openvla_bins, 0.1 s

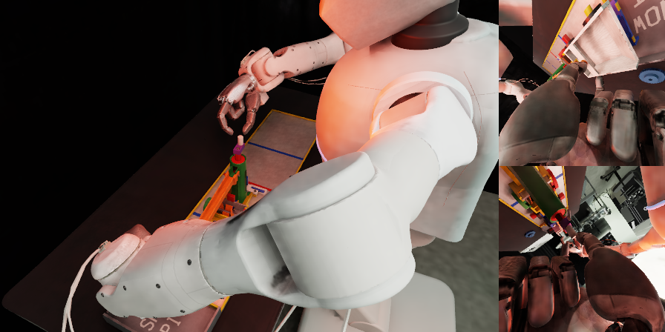R -31 -92 884, 8 99 -11, 100 -7 6, 24, tips -52 -76 196, -48 -108 197, -28 -77 96, -8 -81 90, 9 -89 81. L -172 184 703, 32 47 82, -88 -17 44, 28, tips -52 75 195, -52 112 195, -29 79 95, -10 81 91, 9 87 82. Camera 765, 0 -73 -68

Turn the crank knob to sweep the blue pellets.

128 129 128 128 128 128 73 128 128 128 128 128 128 128 128 128 128 128 128 128 128 128 128 128 128 128 128 128 74 128 128 128 128 128 128 128 128 128 128 128 128 128 128 128
